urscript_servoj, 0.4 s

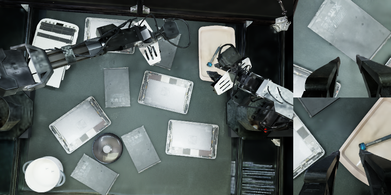R joints -39 -38 70 -16 24 26, 163 -297 93, 44 37 -82, 64 -77 0, 31. L joints 25 41 -24 1 51 1, 252 -78 55, 15 -33 -93, -93 -37 -2, 27. Camera 6 -12 840, 7 -6 -100, 0 -100 6
servoj([-0.6723, -0.6615, 1.2221, -0.2749, 0.4105, 0.4484]) # right
rq_move(125) # right
servoj([0.4301, 0.7243, -0.4268, 0.0168, 0.8960, 0.0243]) # left
rq_move(143) # left

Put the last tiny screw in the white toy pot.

rq_move(128) # right
servoj([0.4574, 0.8428, -0.6592, 0.0158, 0.9619, -0.0099]) # left
rq_move(142) # left
